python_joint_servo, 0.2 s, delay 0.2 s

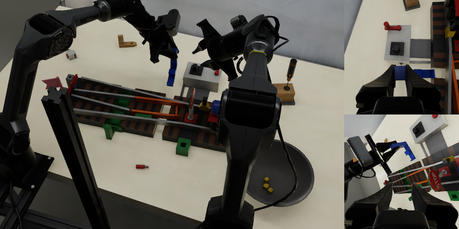R joints 6 96 -79 46 62 15, 365 -83 257, 22 65 -72, -29 -66 -69, 32. L joints -19 126 -103 -36 52 80, 475 44 132, 25 -55 -79, -96 -25 -13, 16. Camera -360 -317 960, 57 25 -78, 40 -92 0
right.servo_j([0.105, 1.680, -1.374, 0.803, 1.073, 0.264])
right.gripper.move(0.032)
left.servo_j([-0.333, 2.196, -1.790, -0.623, 0.905, 1.400])
left.gripper.move(0.016)

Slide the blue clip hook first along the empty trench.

right.servo_j([0.105, 1.697, -1.385, 0.787, 1.059, 0.263])
right.gripper.move(0.031)
left.servo_j([-0.326, 2.257, -1.832, -0.676, 1.000, 1.437])
left.gripper.move(0.000)
